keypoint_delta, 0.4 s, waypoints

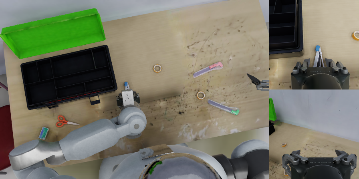R 445 1088 312, -48 57 67, 82 1 58, 102. L -33 1322 257, -8 86 51, 99 0 14, 48. Camera 1343, 0 98 20, 100 0 0

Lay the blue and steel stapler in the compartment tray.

L500504500496500499504500501
